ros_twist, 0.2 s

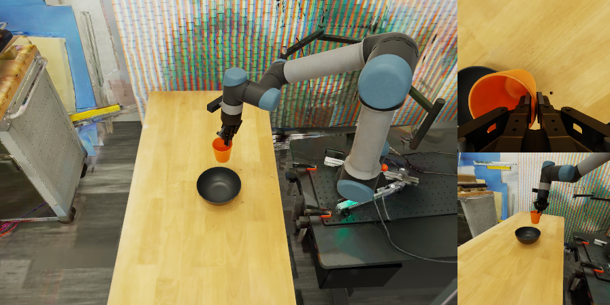R 503 -106 166, 8 8 -99, -66 -74 -12, 6. Camera 542 789 1140, -3 -65 -76, -100 4 0

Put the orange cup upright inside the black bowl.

twist: {linear: {x: 0.030, y: 0.205, z: -0.011}, angular: {x: 0.00, y: 0.00, z: 0.00}}
gripper: {position: 0.000}
